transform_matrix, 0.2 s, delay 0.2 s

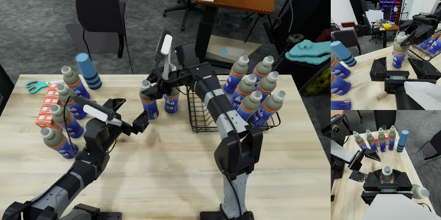R 449 62 253, 15 84 -52, 98 -18 -2, 38. L 392 105 206, 87 -46 -18, -47 -88 -1, 91. Camera -2 -5 848, 50 -2 -86, -1 -100 1
right matrix: 0.113 0.983 0.147 0.449 0.503 -0.185 0.844 0.062 0.857 -0.022 -0.515 0.253; gripper: 0.038
left matrix: 0.149 -0.469 0.871 0.392 -0.093 -0.883 -0.460 0.105 0.984 -0.012 -0.175 0.206; gripper: 0.091

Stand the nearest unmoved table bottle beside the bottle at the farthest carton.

right matrix: 0.048 0.996 0.082 0.435 0.458 -0.094 0.884 0.077 0.888 -0.005 -0.460 0.276; gripper: 0.000
left matrix: 0.181 -0.553 0.813 0.395 -0.105 -0.833 -0.543 0.089 0.978 0.013 -0.209 0.188; gripper: 0.092
